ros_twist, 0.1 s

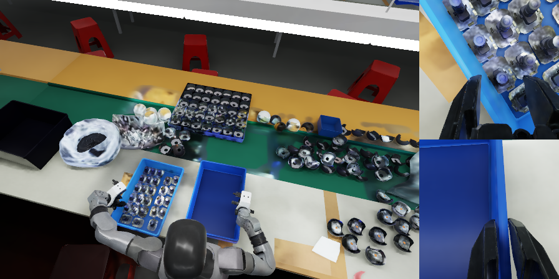R 311 -225 79, 76 -10 -64, -15 -99 -4, 11. L 266 368 91, 30 -32 -90, -71 -71 1, 38. Camera -130 -46 1120, 62 0 -79, 5 -100 3

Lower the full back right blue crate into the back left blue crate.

right_twist: {linear: {x: 0.009, y: -0.049, z: 0.000}, angular: {x: 0.00, y: 0.00, z: 0.00}}
right_gripper: {position: 0.000}
left_twist: {linear: {x: 0.044, y: 0.006, z: -0.001}, angular: {x: -0.28, y: -0.34, z: 0.55}}
left_gripper: {position: 0.038}
